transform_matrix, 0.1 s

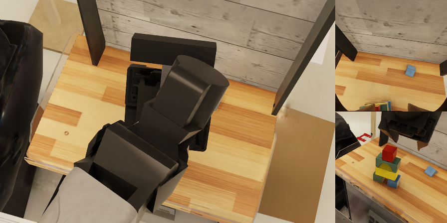R 255 -37 143, 68 14 -72, 18 -98 -2, 56. Camera 40 -103 753, 35 11 -93, 30 -96 0
matrix: 0.711 0.177 0.681 0.255 0.114 -0.984 0.137 -0.037 0.694 -0.019 -0.719 0.143; gripper: 0.056

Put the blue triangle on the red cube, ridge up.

matrix: 0.669 0.168 0.724 0.296 0.114 -0.986 0.123 -0.062 0.734 0.000 -0.679 0.148; gripper: 0.062
